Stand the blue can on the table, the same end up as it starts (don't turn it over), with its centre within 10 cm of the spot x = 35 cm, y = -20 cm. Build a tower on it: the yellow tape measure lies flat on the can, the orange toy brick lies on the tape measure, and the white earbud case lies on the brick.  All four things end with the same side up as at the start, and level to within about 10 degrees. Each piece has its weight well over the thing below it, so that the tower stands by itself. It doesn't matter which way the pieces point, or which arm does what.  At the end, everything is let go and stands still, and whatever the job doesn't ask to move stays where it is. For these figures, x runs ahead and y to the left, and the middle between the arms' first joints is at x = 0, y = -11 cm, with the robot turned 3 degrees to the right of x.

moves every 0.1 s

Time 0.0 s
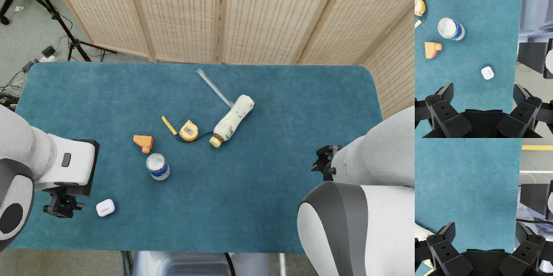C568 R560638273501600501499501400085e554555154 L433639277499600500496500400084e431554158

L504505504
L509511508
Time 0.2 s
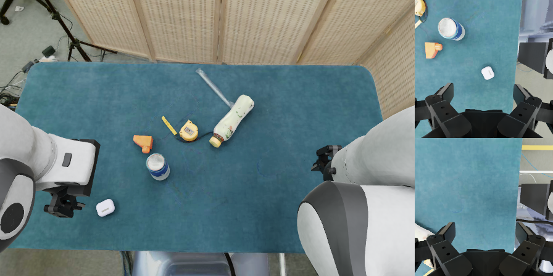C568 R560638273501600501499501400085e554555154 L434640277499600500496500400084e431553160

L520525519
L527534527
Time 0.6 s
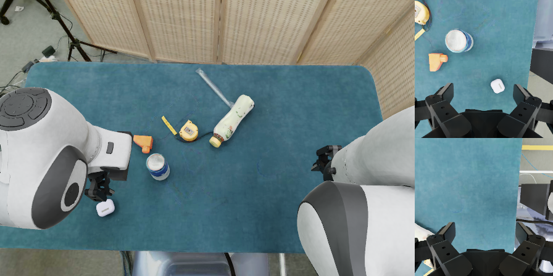C568 R560638273501600501499501400085e554555154 L445655288499600500496500400084e432548178

L536547537
L534546535
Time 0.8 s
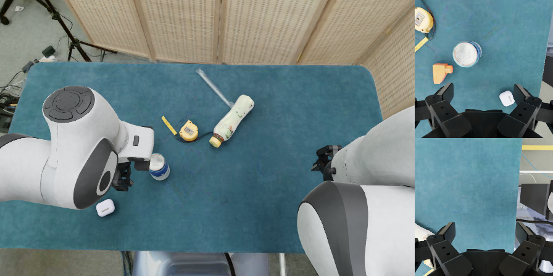C568 R560638273501600501499501400085e554555154 L453665295499600500496500400084e434546192

L527538528
L521532523
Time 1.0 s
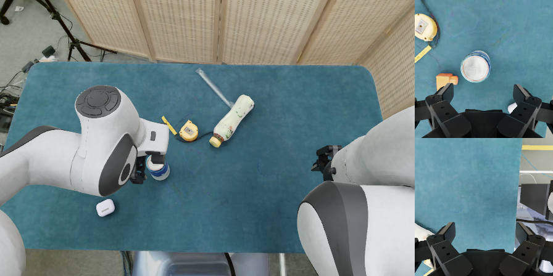C568 R560638273501600501499501400085e554555154 L458673300499600499496499400084e435546204

L512521514
L507515509
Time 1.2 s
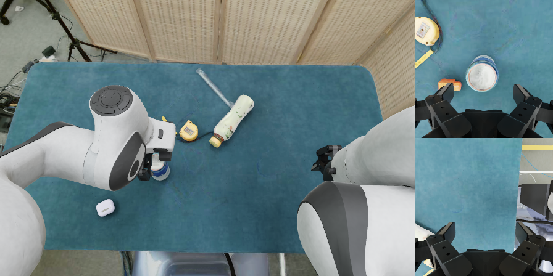C568 R560638273501600501499501400085e554555154 L460677303499600499496499400084e436547209

L503507503
L502502501
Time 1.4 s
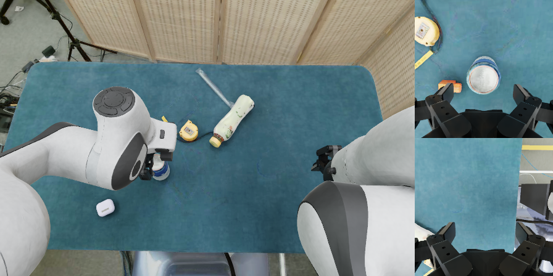C568 R560638273501600501499501400085e554555154 L460678303499600500496500400084e436548211

hold
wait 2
L501508500
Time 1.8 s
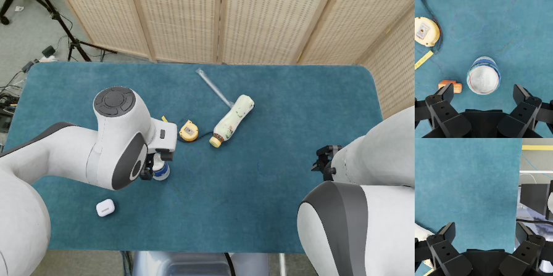C568 R560638273501600501499501400085e554555154 L461678303499600500496500400084e436548211

L501516500
L501529500
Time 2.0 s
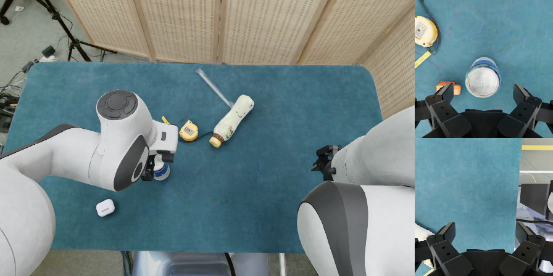C568 R560638273501600501499501400085e554555154 L461682303499600499496499400084e436548214

L501534501
L500528501
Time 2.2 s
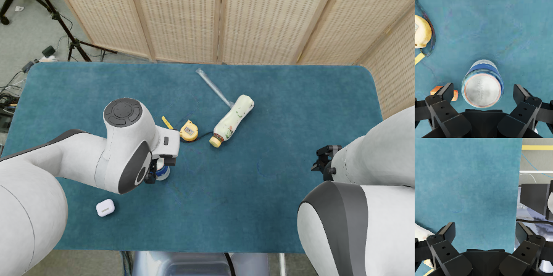C568 R560638273501600501499501400085e554555154 L461689303499600499496499400084e437550219

L499519502
L498510501500500499460
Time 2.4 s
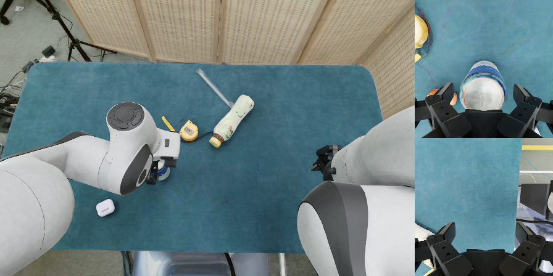C568 R560638273501600501499501400085e554555154 L461692303499600499496499400083e437551222

L499508501500500499460
L500505500500500500460
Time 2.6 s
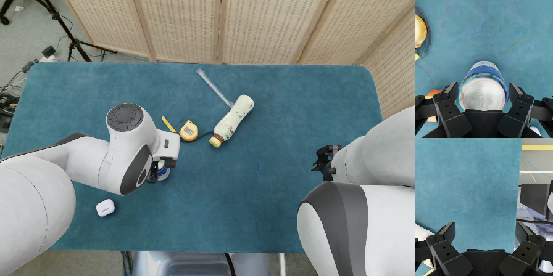C568 R560638273501600501499501400085e554555154 L461694303500600499496499400067e437551223

L500502500500500500460
L500501500500500500460
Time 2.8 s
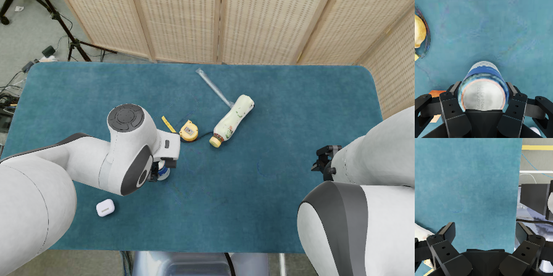C568 R560638273501600501499501400085e554555154 L461694303500600499496499400060e437551223

L500501501500500500460
L500501501500500500460
